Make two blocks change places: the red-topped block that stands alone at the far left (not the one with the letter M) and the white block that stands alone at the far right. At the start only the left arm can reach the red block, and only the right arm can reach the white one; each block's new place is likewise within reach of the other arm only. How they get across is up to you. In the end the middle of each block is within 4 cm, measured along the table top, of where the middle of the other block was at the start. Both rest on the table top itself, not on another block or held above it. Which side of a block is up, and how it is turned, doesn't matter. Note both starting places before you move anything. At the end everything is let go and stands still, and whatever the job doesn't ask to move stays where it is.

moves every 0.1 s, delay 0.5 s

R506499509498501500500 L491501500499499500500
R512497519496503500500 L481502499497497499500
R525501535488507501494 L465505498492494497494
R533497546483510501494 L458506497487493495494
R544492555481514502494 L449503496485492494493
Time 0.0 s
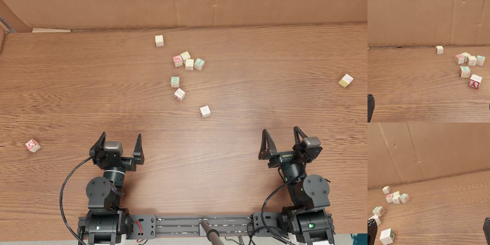C570 R565679308484504599596525515097 L450684306505514599600501495098

R551492558481516501500 L446498497485492494500
R559496557482517501495 L442498499484492495495
R564503555481518500500 L439498500485491497500
R568508551481519499494 L434500501484490498495
R571512548480520498500 L429504499483488498500
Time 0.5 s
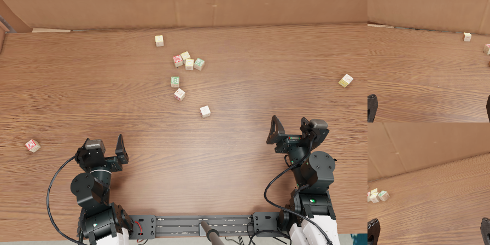C570 R578683324499529596596527492090 L428692303484535592598493519090

R574516544480521497495 L425506499482485499495
R576519542480521496500 L421508497481483500500
R574523538480521496495 L424510497480482500495
R572525535481521496500 L427513496481482500500
R561523529485518496495 L438512497484485501495
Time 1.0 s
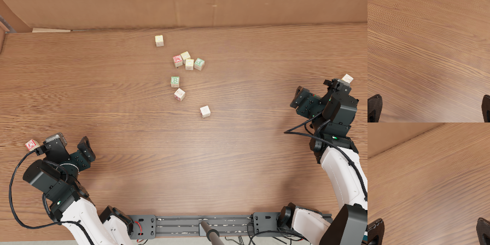C570 R600690343516559579590524463082 L405698301477561576591487539083

R553520524488516495500 L446511497487486502500
R539514517493512496495 L461508499491489502495
R529509513497508496500 L471505500495492502500
R519503507500506497500 L481500500498495502500
R513500504501504498500 L486496501500497502500
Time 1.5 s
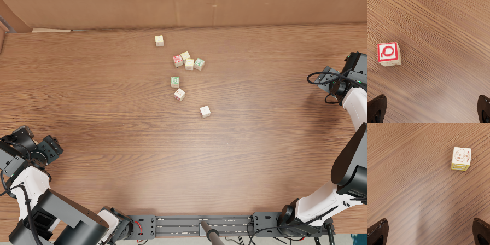C570 R626704357532581548578506438075 L379706301469581550581494558075

R510498503501503498500 L488493501501497503500
R509498504501503498500 L489492502501497503500
R509498504501503498500 L489492502501498503500
R509498504501503498500 L490492502502498502500
R507499502 L491493502
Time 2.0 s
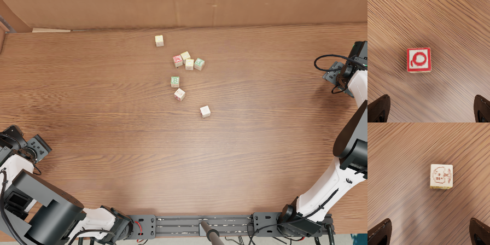C570 R634709361537584539573499432071 L371711301466585540577500564071

R505500501 L494497501
R502500501 L497499501
hold
hold
hold
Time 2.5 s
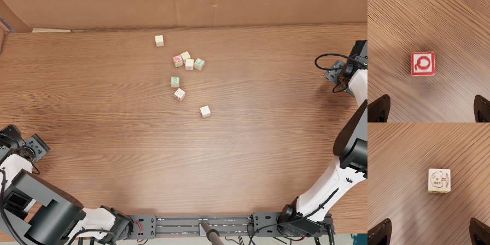C570 R636709361539583539572499431071 L369709301464584540576501565071

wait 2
R508506503 L496508502
R516512505 L492516504500499500500
R523525509 L488528508
R524534512 L487535511499498499500
R518535514499497501500 L488533512
R511532514499496501500 L492528511
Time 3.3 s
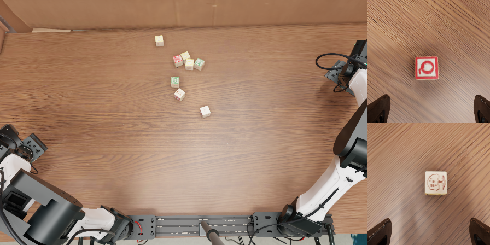C570 R637709362540583539571498430071 L368709302463583541575501566071

R506520512500496501500 L494518509
R504512510500496501500 L496512508
R501505506500496501500 L500507506
R500502504500496501500 L502504505
R498501502500496501500 L504502504
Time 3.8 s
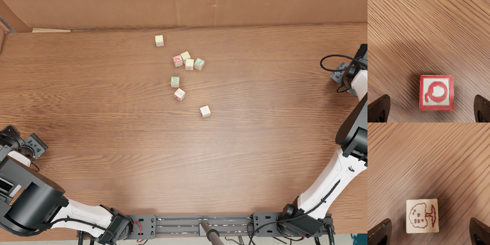C570 R647723367542583537569498427071 L361723305462584540573500568071

R497501502500497501500 L504501504
R497502501499497501500 L504501504
R497502501499497501500 L504501504
R497502501 L503501503
R497502500 L502501501
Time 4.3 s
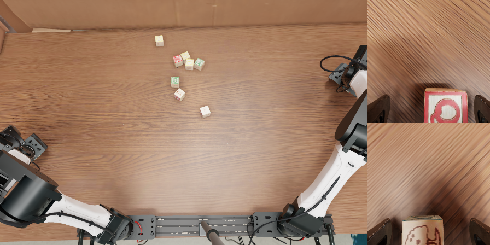C570 R649724368541583538569499428071 L359725306462584540572500569071

R498502499
R499501499
hold
hold
hold
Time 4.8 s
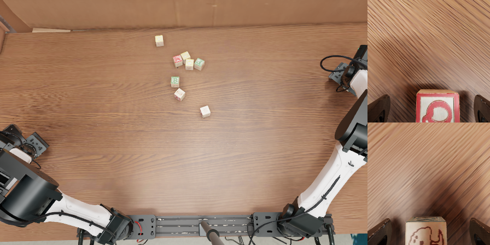C570 R648724369540583539571499429071 L360725307462584540573500568071

hold
R500500500501500500460 L501501500500500500460
R500500500500500500460 L501501500500500500460
R500500499500500500460 L501501499500500499460
R500500500500500499468 L501502499499500499469
R500500500500500499471 L501501499499500499471
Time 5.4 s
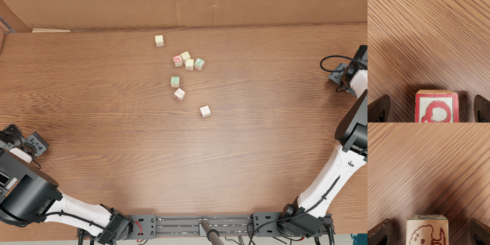C570 R648725369540583539571499430061 L360725307462584540573501568060

R500500499500500500471 L501501499499500499471
R500500499500500500471 L501501499500500499471
R498491498 L503491500
R495481497 L505482500
R479467492500492500490 L520467505500507500490
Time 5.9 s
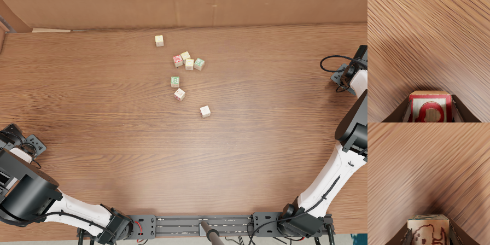C570 R648725369539583539571499430029 L360725307462583540573501568030

R464453487501485499490 L532453510501515502490
R446446482503474499490 L548446516504526505490
R432443483505465499490 L562449518506534506490
R421453483505459499490 L576463514505539504490
R416464481503457500490 L583474510505542502490
R414475478502456500490 L584479506505543502490
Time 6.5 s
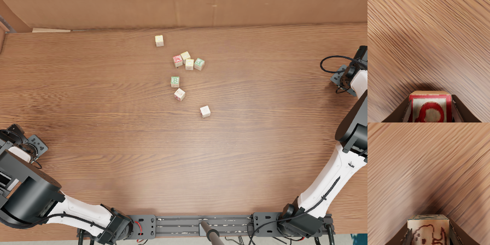C570 R643721363536585538576497435029 L368719307469587538578500563030

R414478476503456500490 L585481503505543502490
R414481473503456500490 L586484500506543502490
R414482473503456501490 L585487497507543501490
R413485471503456501490 L585490493507542501490
R414488470503457501490 L585492490506542500490
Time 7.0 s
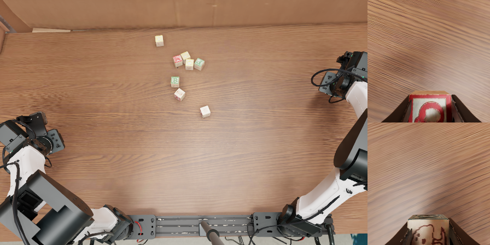C570 R615708355513584552597499477029 L397707310490587549598499521030

R414491468503457502490 L585494486506542500490
R415492468503457502490 L583496484506541499490
R416494466503458502490 L582499480506540499490
R417496465503458502490 L581501478505539498490
R418498463502458503490 L580504474504538497490
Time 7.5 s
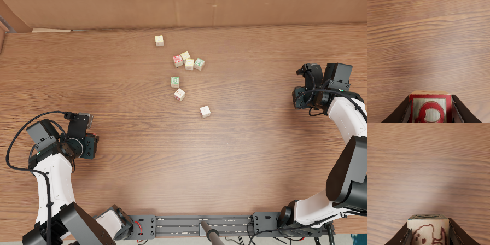C570 R586705346487584552597499526029 L427705307515586549596498473030

R419500463502459503490 L579507471503537497490
R421504463502459503490 L576510468502537497490
R422510461500459503490 L574511467502535497490
R427518462499461502490 L568517466500533497490
R429520466499462502490 L562523465498531498490
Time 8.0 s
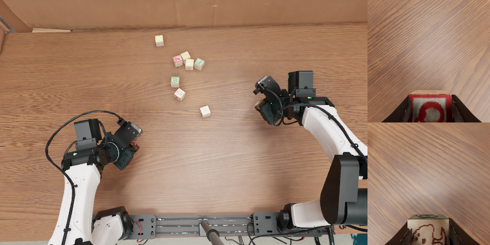C570 R550705335459584536565500576029 L464706300540585533563500423030

R438518475501468503490 L550528467497525499490
R446519480502473504490 L542529470497520499490
R461521485501483504490 L528529476497511500490
R471521489500490504490 L518529481497504500490
R483516492500495503490 L507525487
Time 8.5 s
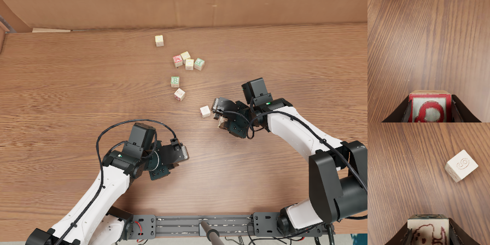C570 R522712322448584511522501597029 L492711290553584513520502402030

R490514491498498502490 L500521490497499501490
R495509490497499501490 L497512493
R498507488496499501490 L498506495
R498505487496499501490 L499502496
R498504488496499501490 L499501495
